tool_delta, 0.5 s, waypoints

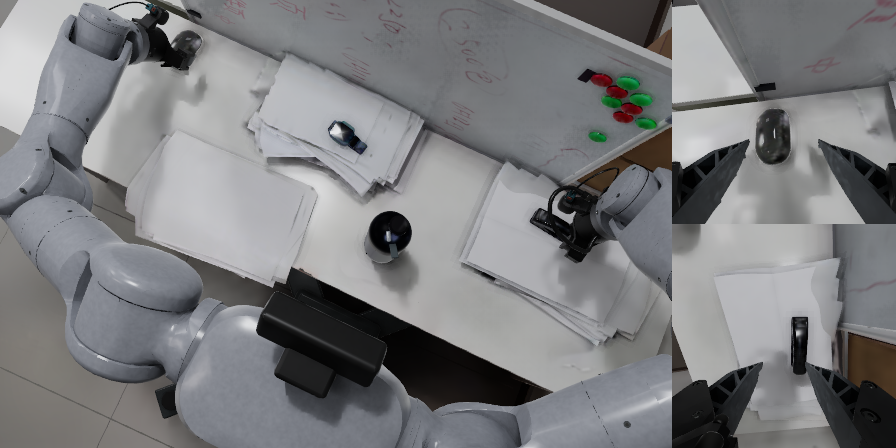R 435 1006 150, 0 100 -1, 55 0 83, 50. L -333 1076 551, 25 88 41, 83 2 -55, 81. Camera 1148, 0 99 16, 100 0 0

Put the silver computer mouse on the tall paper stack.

R500500500499500500501 L488481541501502501501
